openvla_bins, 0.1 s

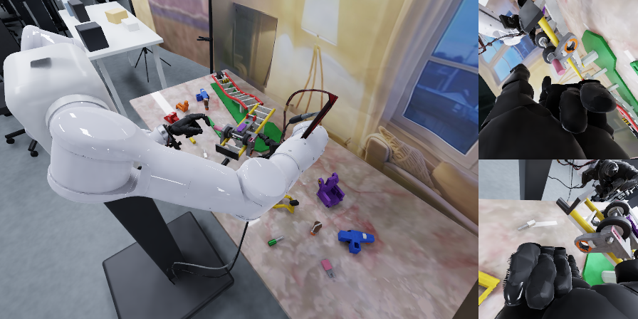R 55 -19 865, -87 -35 34, 3 -73 -68, 90, tips -56 -95 180, -55 -210 188, -18 -134 104, -4 -136 98, 14 -135 95. L -133 -124 883, 83 13 -54, 48 -65 59, 32, tips 7 132 196, 9 175 184, 1 131 108, 14 131 99, 30 132 94. Camera 773, 0 -66 -75

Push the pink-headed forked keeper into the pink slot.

130 129 127 128 128 128 244 128 128 128 128 128 128 128 128 128 128 128 128 128 128 128 128 128 128 128 128 128 94 128 128 128 128 128 128 128 128 128 128 128 128 128 128 128
